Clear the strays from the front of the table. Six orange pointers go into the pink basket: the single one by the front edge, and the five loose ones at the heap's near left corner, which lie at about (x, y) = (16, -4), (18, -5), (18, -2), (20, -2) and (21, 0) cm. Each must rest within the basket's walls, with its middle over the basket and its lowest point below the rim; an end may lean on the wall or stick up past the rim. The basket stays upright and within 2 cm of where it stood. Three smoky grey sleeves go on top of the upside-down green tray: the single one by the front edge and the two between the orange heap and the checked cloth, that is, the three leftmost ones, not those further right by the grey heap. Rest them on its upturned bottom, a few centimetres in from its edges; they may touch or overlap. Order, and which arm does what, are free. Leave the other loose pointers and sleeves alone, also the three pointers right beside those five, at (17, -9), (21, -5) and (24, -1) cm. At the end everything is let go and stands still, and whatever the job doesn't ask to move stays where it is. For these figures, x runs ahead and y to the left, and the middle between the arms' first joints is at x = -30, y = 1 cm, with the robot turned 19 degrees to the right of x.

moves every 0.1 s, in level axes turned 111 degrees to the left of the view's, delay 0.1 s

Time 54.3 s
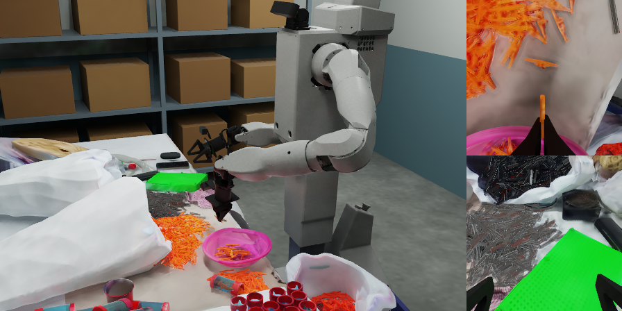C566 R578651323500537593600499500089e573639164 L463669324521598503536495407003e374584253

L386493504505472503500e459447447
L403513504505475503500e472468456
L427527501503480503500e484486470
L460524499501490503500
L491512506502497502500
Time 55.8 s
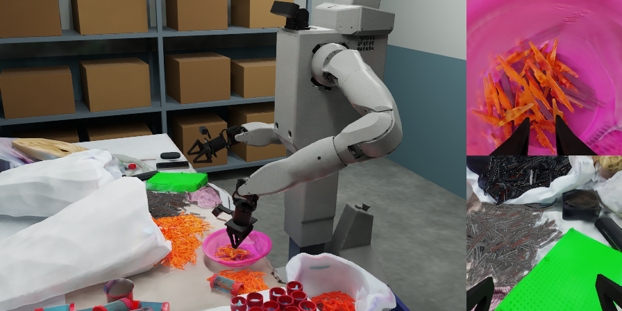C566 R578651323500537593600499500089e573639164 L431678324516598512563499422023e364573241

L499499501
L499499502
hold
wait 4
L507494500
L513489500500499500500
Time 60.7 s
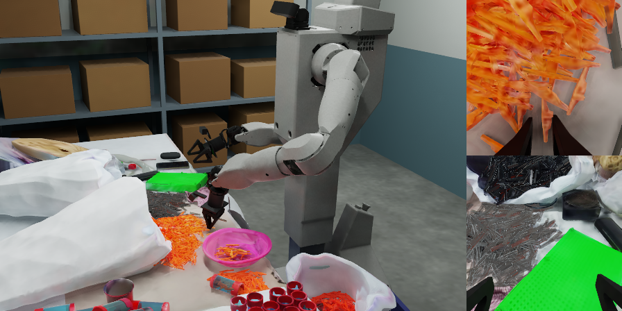C566 R578651323500537593600499500089e573639164 L489688329513598517571503429016e393593274

L504502496499500499494
L504502496499500499495
L503502496499500499495
L503502495498500499495
L504502495498500499495
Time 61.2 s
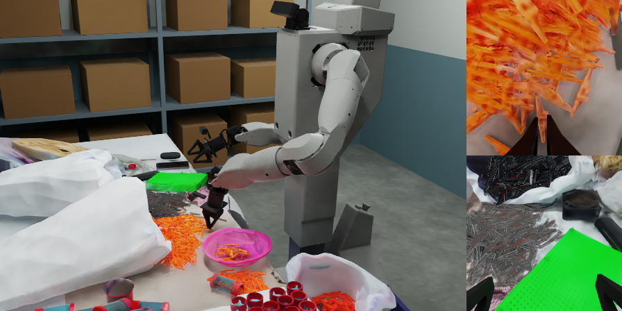C566 R578651323500537593600499500089e573639164 L488688330513598517571503430008e393593274

L504501495499500499495
L504501495499501499506
L502502496
L502502497
L499493495
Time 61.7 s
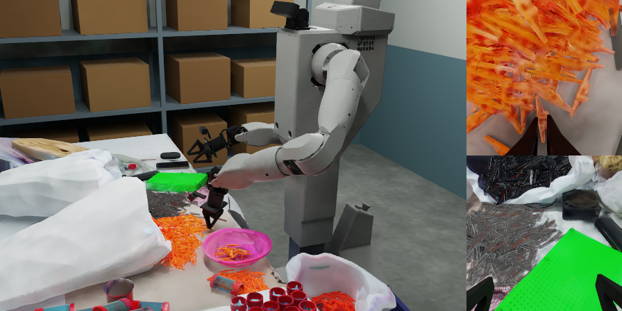C566 R578651323500537593600499500089e573639164 L488688330513598517571503430008e391592273

L496485494
L476468498500494501500
L455456505502487502500
L433457512503482503500
L423466512503481504500
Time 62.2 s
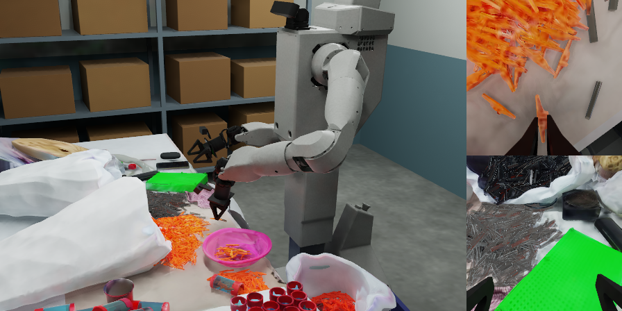C566 R578651323500537593600499500089e573639164 L480675324515598515579497439008e383587266

L418478511502480503500
L416484511502480503500
L420494511502481503500
L425501511502483503500
L441510508501486503500
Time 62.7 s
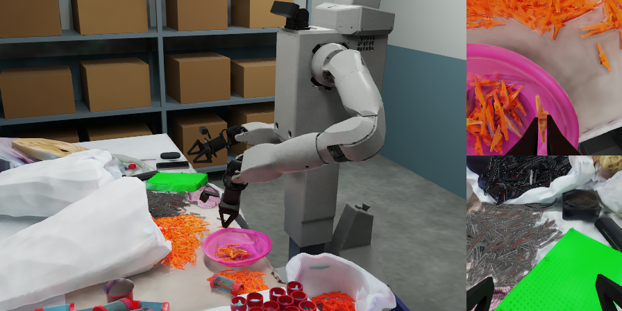C566 R578651323500537593600499500089e573639164 L446670328508598520594499467008e369577251

L455513506501489503500
L472511505501493502500
L482508503500496502500
L488504503500498502517
L492501504501499502517
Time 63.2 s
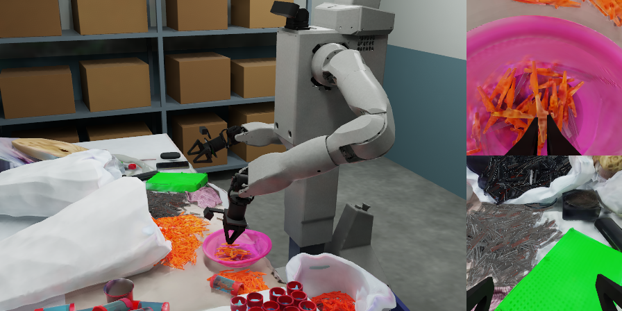C566 R578651323500537593600499500089e573639164 L434677329505598519598499478014e366575246

L494498504501499502510
L494497504
L494497504
L493497504
L493496504
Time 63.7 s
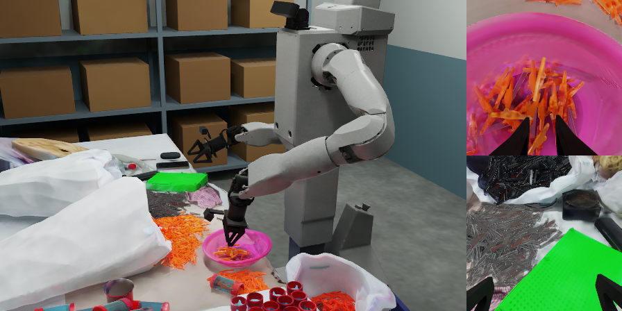C566 R578651323500537593600499500089e573639164 L434677329505598520598499479024e366575246

L494497504
L497498503
L498499501
hold
hold
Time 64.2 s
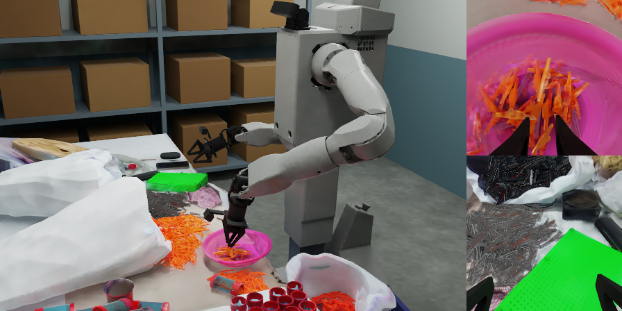C566 R578651323500537593600499500089e573639164 L434677329504598520598500479024e366575246

L504493500
L509486501500498500500
L530480501500496499500
L547477504501495499505
L567485504501495498508
L577493503501494497506
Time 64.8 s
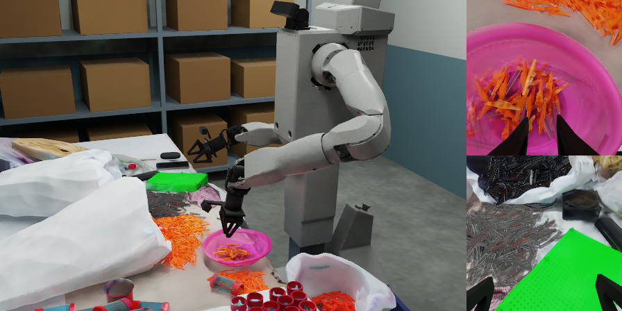C566 R578651323500537593600499500089e573639164 L442670330500598520599503487027e369577251

L575506502500494498505
L570515500500495498500
L552519504501496499500
L539520512502495500500e531506536
L522517510502497500500
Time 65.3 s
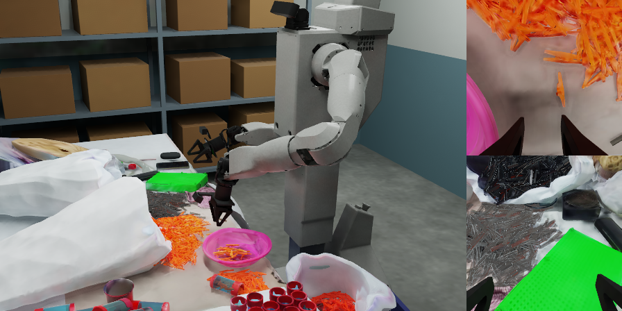C566 R578651323500537593600499500089e573639164 L474678330500598520600501499033e383583270

L510513503501498500500
L501513499
L499516498e503519490
L501513498e502521488
L502513494
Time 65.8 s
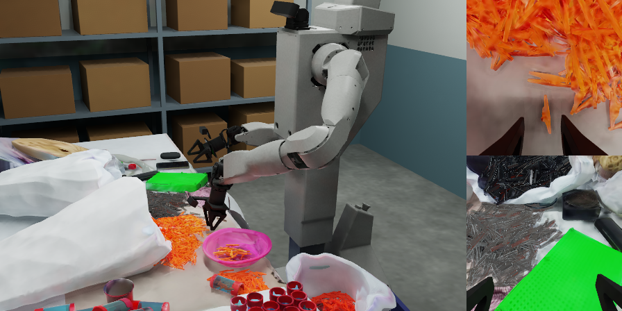C566 R578651323500537593600499500089e573639164 L476683333499597523600500502033e388587273

L501512493
L501506499e502510494
L502503501e501509494
L502502500
L500504496
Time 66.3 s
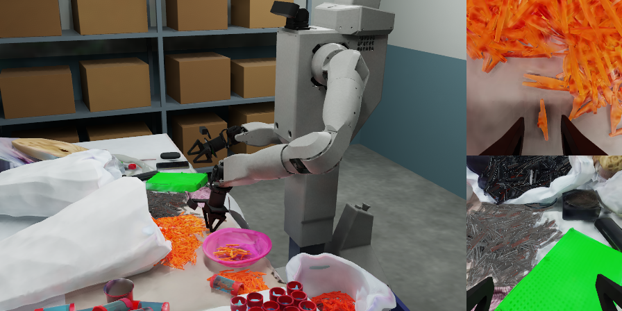C566 R578651323500537593600499500089e573639164 L476685333500598522600500502033e388591271

L500502497
L501501498
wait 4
L500503500500499500500
L499506500500498500500
L499507500
L499507500
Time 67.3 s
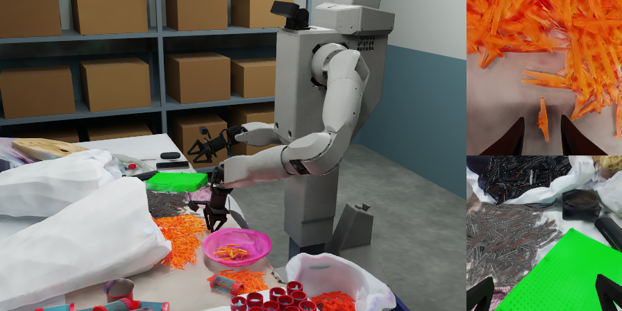C566 R578651323500537593600499500089e573639164 L476687332499598521600500502033e389592271

L500505501e501509494
L501504501e501509494
L501505497499499499495
L500504498499500500495
L500501500500500500492
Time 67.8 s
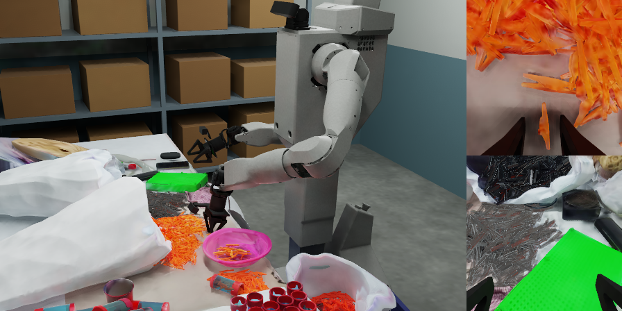C566 R578651323500537593600499500089e573639164 L476688332498598522600501503029e389595269

L501501500500500499492
L502501500500500499492
L503501499500500498492
L503501499500500498492
L503501499500500499493
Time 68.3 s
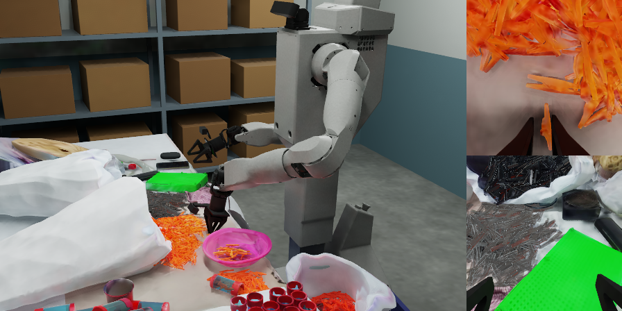C566 R578651323500537593600499500089e573639164 L475688332498598522600502503013e389594269

L504501499500500499495
L505501499500500498495
L505501499500500498495
L504501499500501499495
L503501499499501499495
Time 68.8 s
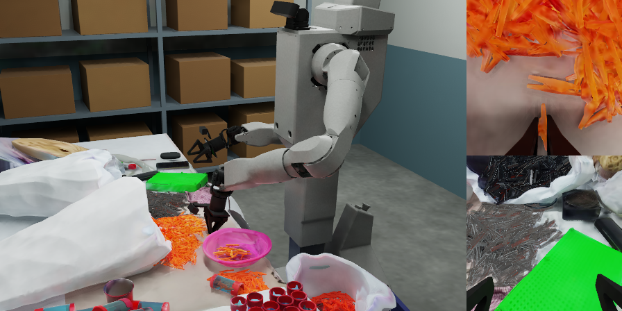C566 R578651323500537593600499500089e573639164 L475688332498598522600501504008e389594269

L503501499499500499506
L503501500
L503501499
L502501499
L501491499
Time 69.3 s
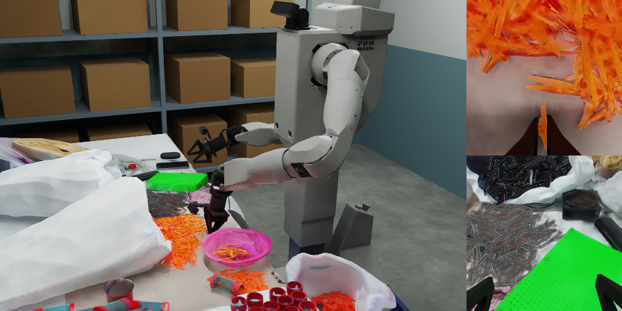C566 R578651323500537593600499500089e573639164 L475688332498598522600501503008e388592270

L499481499
L482461498499498500500
L464442505502495502500
L435440509503491503500e456445478
L416443507503490503500e448454454
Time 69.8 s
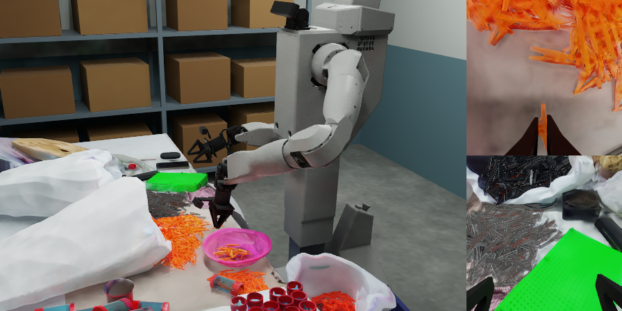C566 R578651323500537593600499500089e573639164 L471678328500598519600499505008e382583269

L404464501502489502500e448470438
L399485493500489502500e454482431
L409506488499490503500e465492439
L419520486498492504500e475497450
L444523488498494504500e487502469
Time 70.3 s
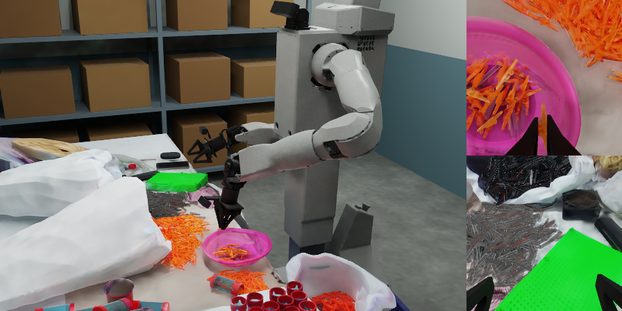C566 R578651323500537593600499500089e573639164 L444670331500597522599497516008e369574254

L470518492498496503500
L495508496499499501517
L498500502501500501517
L495497504501500502510
L493496503
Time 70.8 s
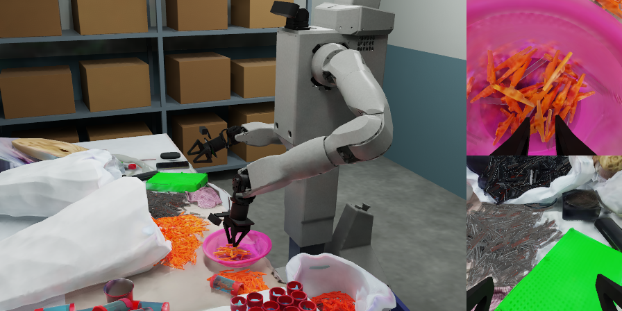C566 R578651323500537593600499500089e573639164 L434678326498598520598498520024e367575247

L493496502
L493496502
L493496502
L495497502
L496498501
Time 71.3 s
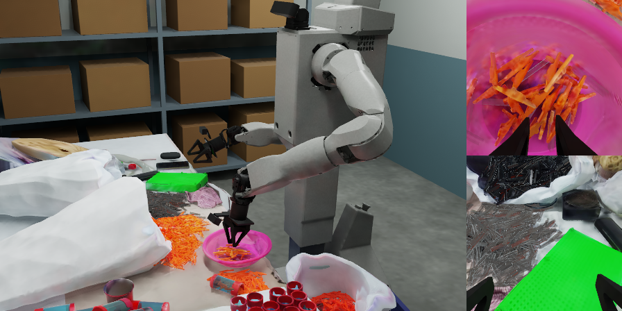C566 R578651323500537593600499500089e573639164 L434678327497598520598499520024e367575247

L497499501
L498499501
hold
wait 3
R493500500499495498500 L501494498
R486500499498491496500 L501487496
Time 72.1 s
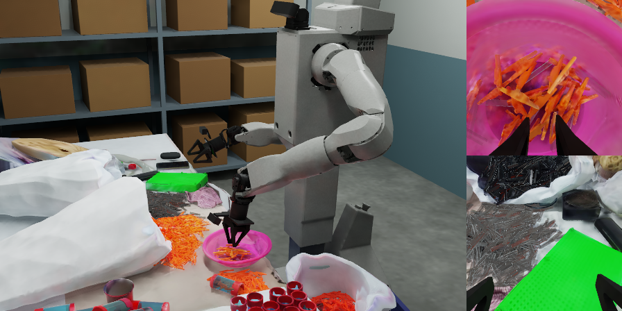C566 R578651323499537593600499501089e575638164 L432677327495598520598501520024e366574246

R478501499496484492495 L502474494
R480501498496486493495 L502481495
R478501498496484491493 L502477495
R482500499497487492500 L501486495
R468501499495477489492 L504483493
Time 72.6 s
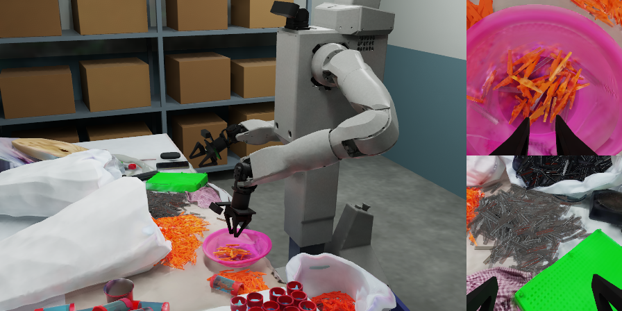C566 R566653321481545587595488528080e590637167 L434667324495598521598501520024e364571244

R456505497493468485492 L502479494
R444508496491460481492e586490559 L501480496
R439510496490454477492e591486581 L502486497
R434513495489449474492e589483603 L501495497
R430517493487445472492e581479624 L501499498
